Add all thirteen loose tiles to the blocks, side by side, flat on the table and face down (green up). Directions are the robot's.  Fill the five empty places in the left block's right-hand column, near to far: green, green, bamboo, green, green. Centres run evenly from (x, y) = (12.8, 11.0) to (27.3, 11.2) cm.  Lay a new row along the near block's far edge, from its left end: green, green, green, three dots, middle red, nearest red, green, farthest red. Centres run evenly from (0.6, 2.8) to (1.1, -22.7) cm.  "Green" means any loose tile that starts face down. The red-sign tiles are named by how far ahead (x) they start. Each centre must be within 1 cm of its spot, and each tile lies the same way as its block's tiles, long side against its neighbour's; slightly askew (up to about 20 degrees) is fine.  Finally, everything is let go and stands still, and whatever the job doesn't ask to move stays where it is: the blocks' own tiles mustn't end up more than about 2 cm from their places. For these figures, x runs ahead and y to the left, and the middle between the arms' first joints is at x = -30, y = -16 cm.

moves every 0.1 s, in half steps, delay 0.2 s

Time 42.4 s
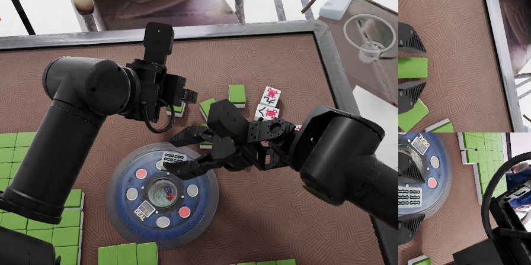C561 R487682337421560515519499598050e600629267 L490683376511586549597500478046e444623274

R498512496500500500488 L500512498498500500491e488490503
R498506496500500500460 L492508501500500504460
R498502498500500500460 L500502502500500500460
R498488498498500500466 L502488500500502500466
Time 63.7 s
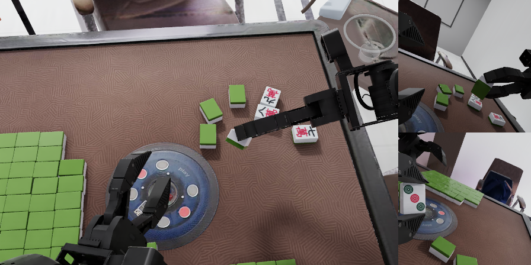C561 R520657336407535487526586545049e605616273 L485655322535519592538587467067e387608237

R495488490479502512490e493486512 L539498487519528511500e500506496
R495488490479502512490e495486510 L537502487517526511500
R501496490479502508490 L537498489521526512500
R497494488479500510490 L541498489521528512500
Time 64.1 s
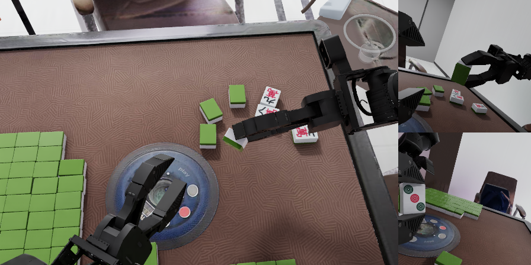C561 R518653334404523484517593532049e603616275 L494653319552509585524594476067e387608237

R493490485481500513490 L541498493521528514500
R493494487479502510490 L540496495521526514500
R493494485479502510490 L540494497521526512500
R491498485479502512490e494498504 L536496503521528512500
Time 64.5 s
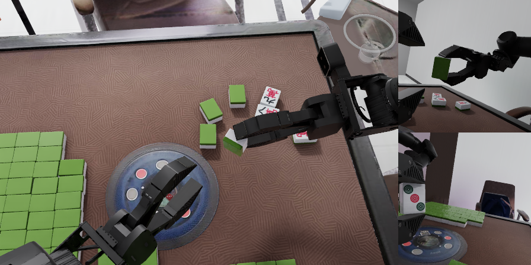C561 R517651331403513482510598518049e601615276 L503651317568501573511599489067e388607240

R491498485479502512490e496496504 L531500510521528514500
R495512484488500503490 L522502524511514509500
R493508483 L520502532
R495504486 L520500528
